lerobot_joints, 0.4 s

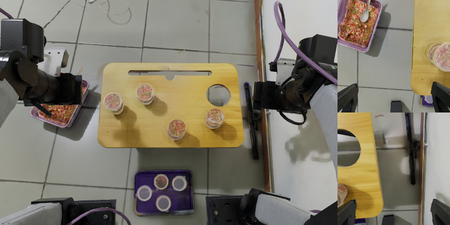R joints -15 81 56 -51 -3 -7, 276 -295 127, 24 -2 -97, -13 -99 -1, 75. L joints 1 82 64 -58 0 0, 295 234 159, 25 1 -97, 1 -100 -1, 75. Camera 58 -12 717, 31 -2 -95, -3 -100 1
{"right_j1.pos": -14.9, "right_j2.pos": 81.0, "right_j3.pos": 55.9, "right_j4.pos": -51.1, "right_j5.pos": -2.7, "right_j6.pos": -7.1, "right_grip.pos": 84, "left_j1.pos": 0.7, "left_j2.pos": 82.4, "left_j3.pos": 64.4, "left_j4.pos": -57.9, "left_j5.pos": -0.3, "left_j6.pos": 0.4, "left_grip.pos": 84}

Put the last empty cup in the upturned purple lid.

{"right_j1.pos": -15.5, "right_j2.pos": 81.1, "right_j3.pos": 63.3, "right_j4.pos": -57.9, "right_j5.pos": 0.0, "right_j6.pos": -0.3, "right_grip.pos": 84, "left_j1.pos": 0.7, "left_j2.pos": 82.4, "left_j3.pos": 64.4, "left_j4.pos": -57.9, "left_j5.pos": -0.3, "left_j6.pos": 0.4, "left_grip.pos": 84}
